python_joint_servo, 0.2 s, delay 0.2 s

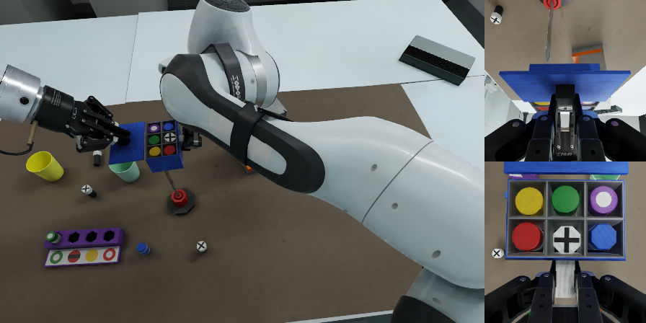R joints 52 24 -21 -76 27 107 -65, 531 94 270, -5 35 -94, 100 8 -2, 19. L joints -20 -10 11 -114 -40 107 -88, 523 222 328, 4 -64 -77, 100 8 -1, 18. Camera 145 -5 810, 51 -5 -86, -10 -99 0
right.servo_j([0.915, 0.416, -0.363, -1.323, 0.468, 1.874, -1.135])
right.gripper.move(0.019)
left.servo_j([-0.345, -0.178, 0.186, -1.991, -0.691, 1.873, -1.538])
left.gripper.move(0.018)

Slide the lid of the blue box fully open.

right.servo_j([0.911, 0.419, -0.364, -1.323, 0.470, 1.872, -1.136])
right.gripper.move(0.000)
left.servo_j([-0.349, -0.175, 0.192, -1.982, -0.689, 1.864, -1.533])
left.gripper.move(0.041)
